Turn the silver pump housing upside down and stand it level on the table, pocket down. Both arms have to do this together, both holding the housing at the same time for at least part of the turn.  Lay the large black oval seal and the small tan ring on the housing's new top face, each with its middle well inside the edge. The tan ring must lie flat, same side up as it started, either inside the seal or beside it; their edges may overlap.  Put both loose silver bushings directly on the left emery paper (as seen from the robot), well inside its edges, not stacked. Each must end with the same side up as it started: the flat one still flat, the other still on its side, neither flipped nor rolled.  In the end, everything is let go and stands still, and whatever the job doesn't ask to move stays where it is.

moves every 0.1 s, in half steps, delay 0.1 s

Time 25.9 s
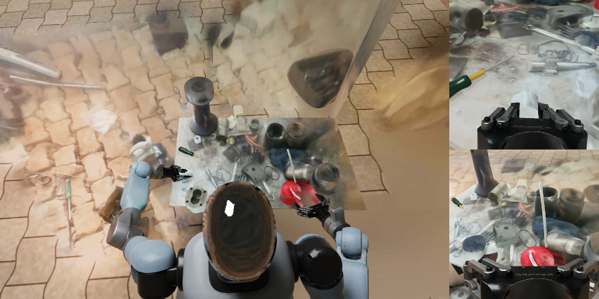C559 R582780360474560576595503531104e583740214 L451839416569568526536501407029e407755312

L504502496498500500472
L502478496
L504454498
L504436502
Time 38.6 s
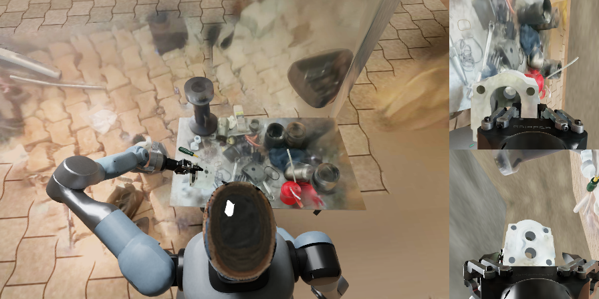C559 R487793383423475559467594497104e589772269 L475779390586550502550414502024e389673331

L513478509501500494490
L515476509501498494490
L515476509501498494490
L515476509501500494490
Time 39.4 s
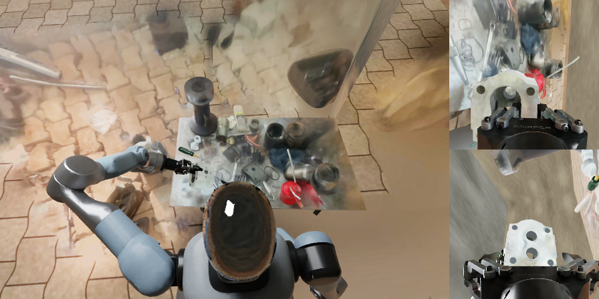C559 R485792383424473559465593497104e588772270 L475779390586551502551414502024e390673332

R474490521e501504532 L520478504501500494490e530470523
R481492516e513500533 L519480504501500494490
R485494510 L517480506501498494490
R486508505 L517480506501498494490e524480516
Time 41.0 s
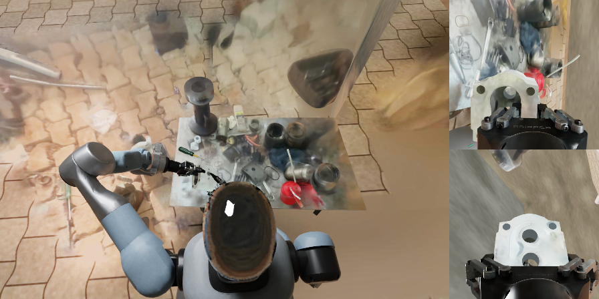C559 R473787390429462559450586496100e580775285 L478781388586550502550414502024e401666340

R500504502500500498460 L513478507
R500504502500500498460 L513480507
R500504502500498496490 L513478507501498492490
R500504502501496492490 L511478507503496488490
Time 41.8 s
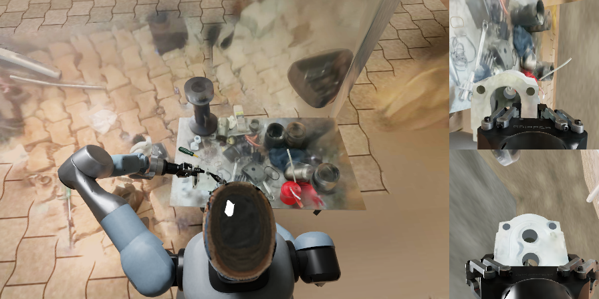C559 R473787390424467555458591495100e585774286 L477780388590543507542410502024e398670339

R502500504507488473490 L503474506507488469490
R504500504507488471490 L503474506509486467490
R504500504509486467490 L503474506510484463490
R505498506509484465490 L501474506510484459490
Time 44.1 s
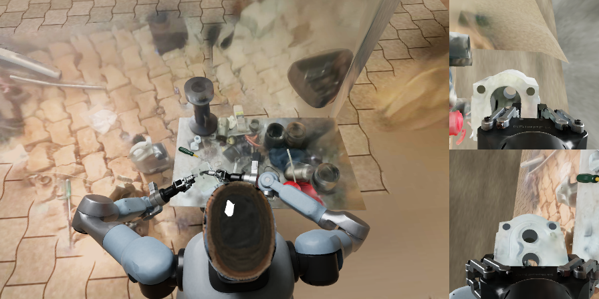C559 R473785390406525524529595512100e612753312 L472777387587470540473405487024e386720321

R502502504 L501478506501500494490
R502502502 L501478506501500494490
L501478506503500494490
R502502502 L501478506503500494490
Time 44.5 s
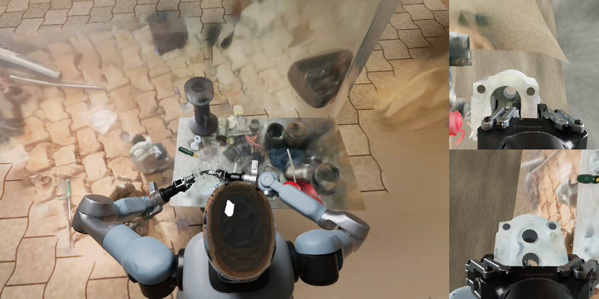C559 R473785390406525524529595512100e612753312 L472776387587470540472405488024e386720321

R502502502 L501480506503498494490
R502502502 L501480506503498494490
L501478506503500494490
L501478506503500494490
L501478506503500494490
L501478506503500494490
L500478504501500494490
R498492502 L500486502
R496482502 L500494500503500494490
R494476505 L500498500504498496536e496524478
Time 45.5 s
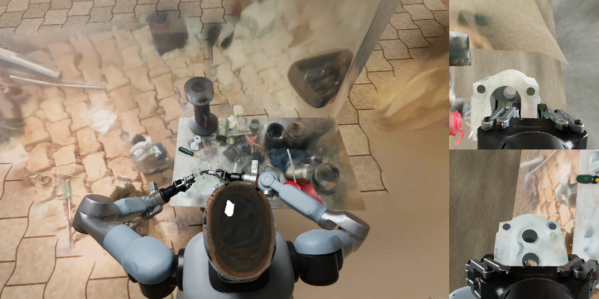C559 R473785390407526524530595511100e613753312 L472777387586469540471405488024e386721321

R494468505e508482519 L500500500502498498536
R497466506e512478523 L479510490500500498530
R494456505503498506490 L459524476498500500511
R501448508503498508490 L430538467e477550408
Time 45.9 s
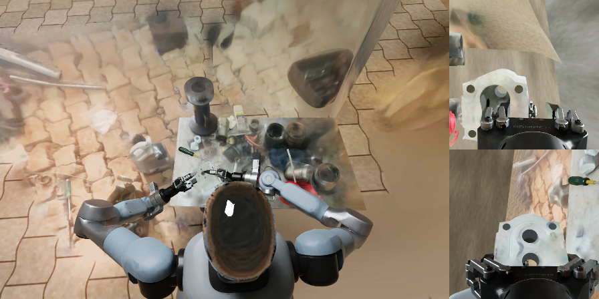C559 R476787391408531525534594509100e615750314 L470776386585465539468406486058e385725316

R509446511505496510490 L416544462e483578369
R495456509510494503490 L409544469504492518500
R479468508514494495490e499484530 L411538471507490533500e465476427
R468482501519492486490e494484539 L437524476508492543500e456444438
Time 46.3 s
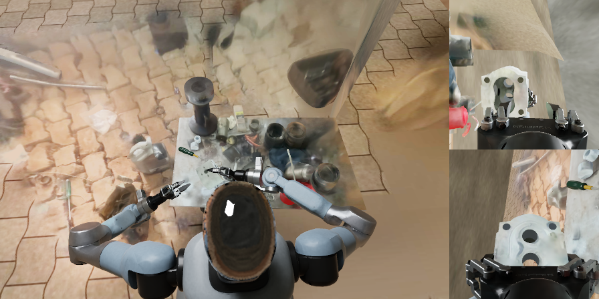C559 R479786393409533524537592512100e616748315 L455782379587471539476404483059e380731298

R461486496522488482490 L466510483510492543500
R455488496526488477490 L478502482510494543500
R449488495528486475490 L480502482508494543500
R447490493528486475490 L480502484508494543500
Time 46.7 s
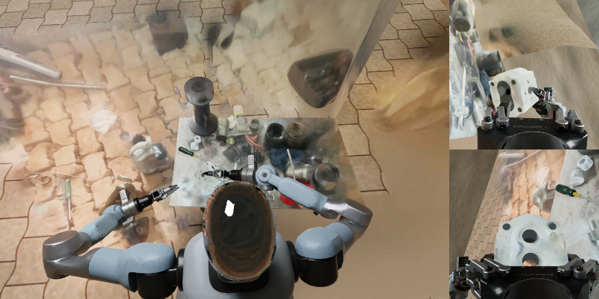C559 R476793394417550525555579527100e614745322 L446786376590498544509403476059e372717287

R447492493528486475490 L481502486510496543500
R449496493528486473490e461486556 L481502492510498543500
R447496493528484473490e458484560 L480502500508498543500
R447496497528484473490 L483502508508498543500
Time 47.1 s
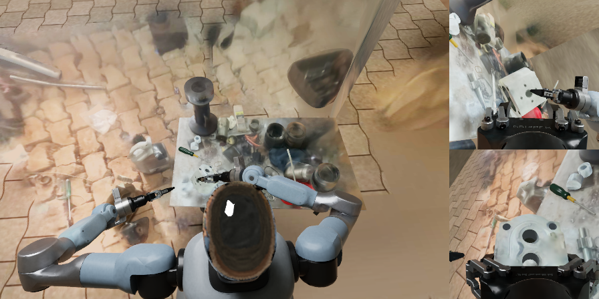C559 R471801393430565529570556545100e607745331 L440787375585523548540414470059e368703278

R447500495528486473490 L483502512508498545500
R449506497527486471490 L484502520508500545500
R451510497527486471490e433482559 L484500526508502543500
R452518501527488471490e427478559 L485502534506502544500
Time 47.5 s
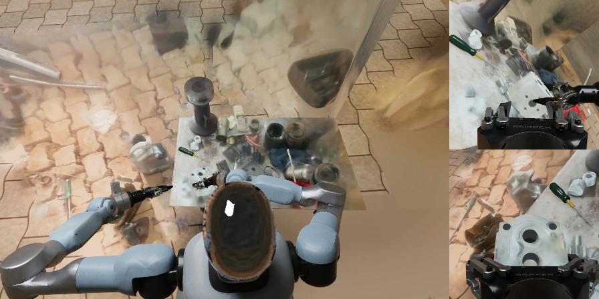C559 R465807393445575536576528559100e596745340 L436789378573547551566434466059e367694272

R454528505527488469490 L486504540506502546500
R462542502522490478490 L487502548506504544500
R468552501515492486490 L489502551504506544500
R482546504507496493490e466494517 L490502559505506546500
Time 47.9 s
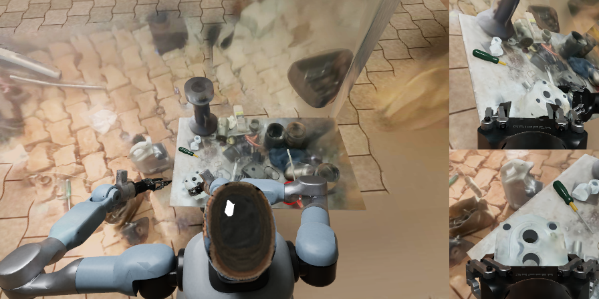C559 R460818392458579544575502567100e583744348 L431790387555566551584460462059e367694273

R484536504e477490516 L492502561506506544500
R483514508504498504490 L491502555506506540500
R481500510506498503490 L491504549504504536500
R480500506504498504490 L494502539503502528500e508534537
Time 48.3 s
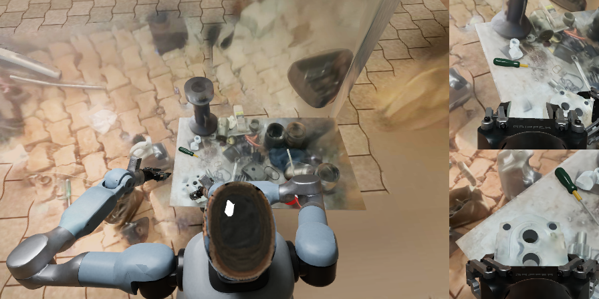C559 R460828393461580545574499567100e579744349 L428791398534579551590489458059e367700281

R478502500 L497502530502502522500e507526529
R478504500e487494507 L497506514501502512500
R478502502503498506490e487494509 L500504504
R484498500 L496508498
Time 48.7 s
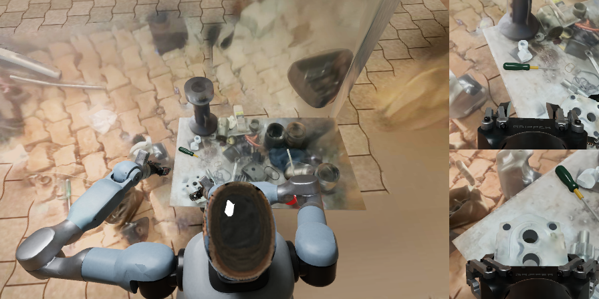C559 R459831393460579546574499567100e578744349 L427791404525582552590500456059e368704286

R490498497 L494508499
R492498497 L494508499
R492498497 L494506499
R492498497 L494506499
R492498497 L494508499
R492498497 L494508497
R494498497 L494508497
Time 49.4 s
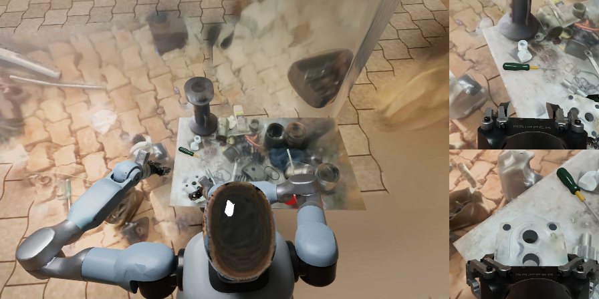C559 R458831394459578546574499567100e577744350 L427791404525581552590500456059e368704286

R496498496 L494508497
R496498496 L494508499
R496498496 L494508497
R496498496 L496506498
R498498496 L496506498
L496506498
L496506498
L496506498
L498504498
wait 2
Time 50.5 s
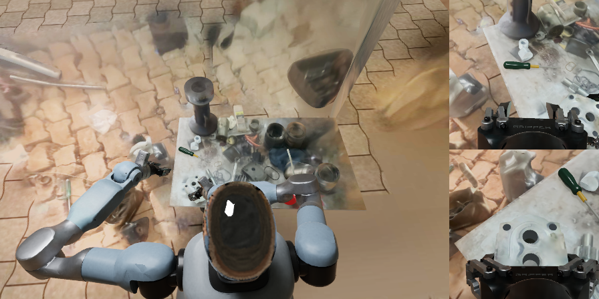C559 R458831393458578546574499568100e577744350 L427791403525582552590501456059e368704286

hold
R498498502500502500514
R498498502
hold
R504504500
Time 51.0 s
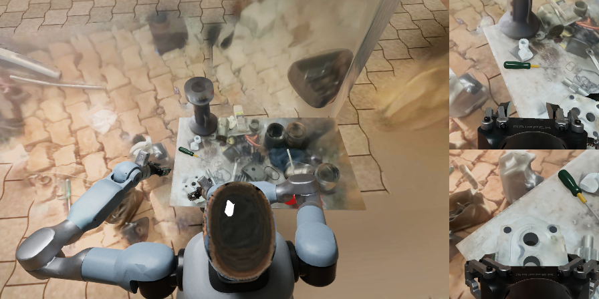C559 R457830393458578546574500567102e577744350 L427791403525582552590501456059e368704286

R504506500
R504506500
R504506500
R504506500
R504506500
R513488491 L511506507498504500500
R524470480 L521514512498508500500
R535442466 L536520521498514502500
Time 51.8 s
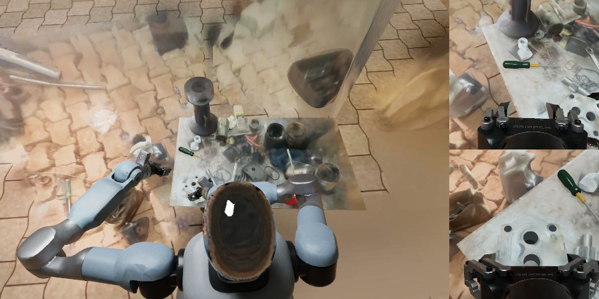C559 R458829392459578547574499567103e579743349 L428793404525582551589501455059e369705288

R542420460 L543526524496518502500
R576436476499498494489 L555530531496522502500
R612460495499496488489 L558536535496524504500
R635484521500498484479 L568540538494526505495
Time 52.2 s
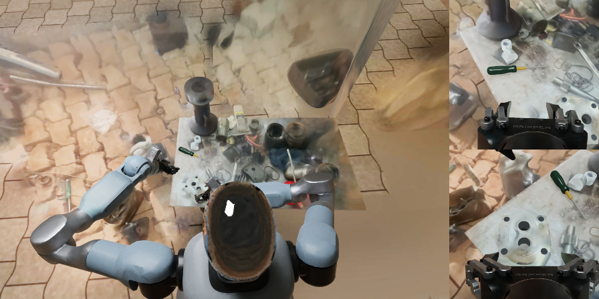C559 R472817386461580545574497568097e591738348 L438799409530584545581502442059e372709299

R635498523500498484484 L568542541494528505495
R637506527500500482477 L569540543496528504494
R641506528498500480484e575428483 L567542544497526506500e549498594
R639504528498498480477e568426481 L568544541495526507500e558492597
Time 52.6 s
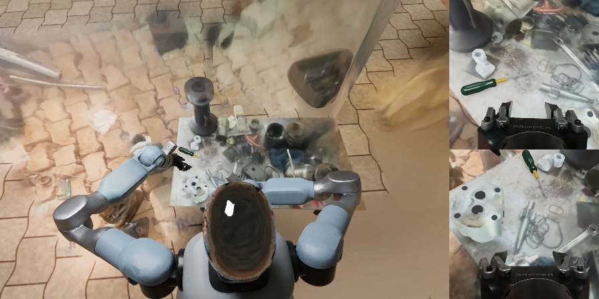C559 R500818390471585545572489568072e609727344 L453808416536586535567502426054e380713316

R642502530500498480484 L564542542495528507500
R641506528500500482477 L563542544495528507495
R642506530500500482484 L563544544497528506495
R644508530498500480477 L559542544496524504495
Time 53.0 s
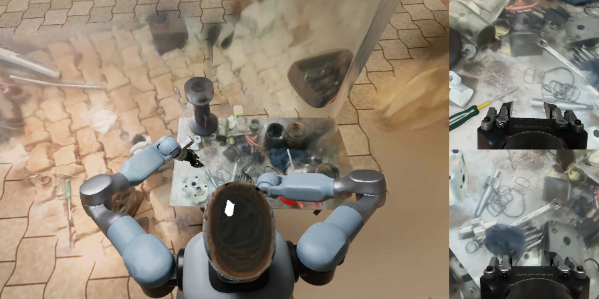C559 R528819395482588543569480570045e622714338 L469817423539589524549501413050e394713335

R644506532498500480484e539444470 L552544539496520504500
R624514532500502484482e525452484 L537542532498514504500
R606522534501502486489 L526542524498508504500e560510534
R563534528499500490493 L513538513e542510522
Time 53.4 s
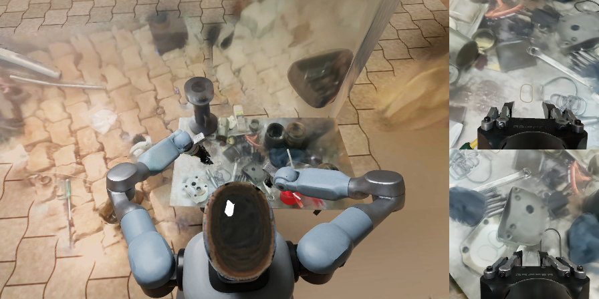C559 R553822401492590542565473571022e629705333 L480825430540590517536501407047e409716346

R533540529 L511530507
R510526517 L505516506
R511512505e493492511 L504506502
R506502501e497488508
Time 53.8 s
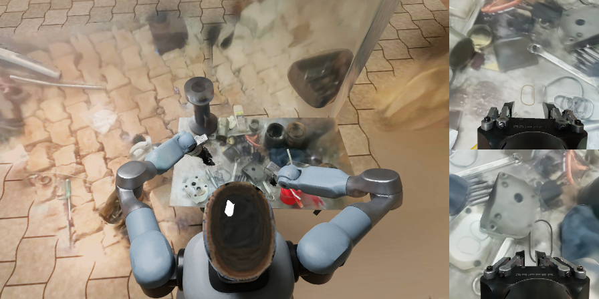C559 R559828405494591542565471571017e628705335 L482830431539591516536501407047e415718349

R504498504
R506498503
R504498504
R504498504
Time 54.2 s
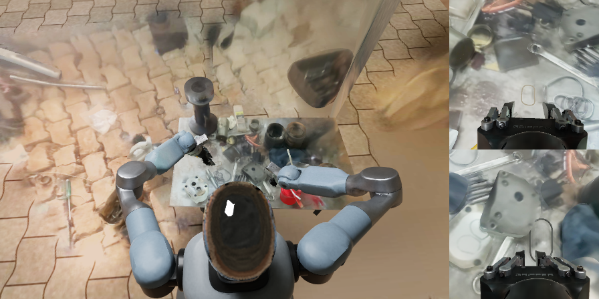C559 R559828405495591542564471571017e627704335 L482831431539591516536501407047e415718349

R504498504
R504498504
R504498504
R504500502
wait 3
L506512503
L515524507
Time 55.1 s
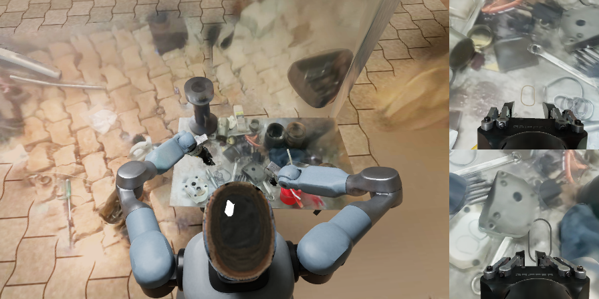C559 R559828405495590542564471571017e627704336 L482831432539591516536501407047e416718349

L519540504
L517548504
L510546503
L508542503
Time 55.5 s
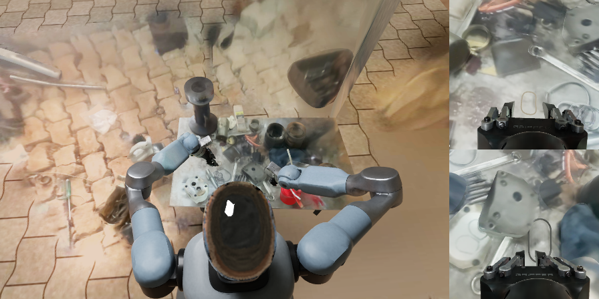C559 R560828405495590542565471571017e627704335 L487837433540590516536501407047e422722350

L504532504
L502526500
L498516500500500500460
L498508498500500500460
